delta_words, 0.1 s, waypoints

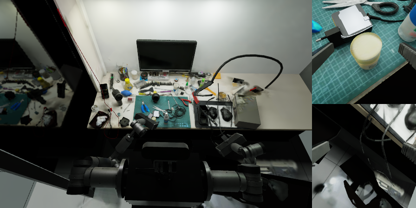R 432 1069 446, 1 82 57, 82 -34 47, 92. L -32 1144 648, 37 76 53, 82 0 -58, 85. Camera 1200, -1 82 57, 100 1 0

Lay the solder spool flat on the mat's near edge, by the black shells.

R right 0 tipaway 0 L left 11 up 25 near 9 tipaway 0 close 1
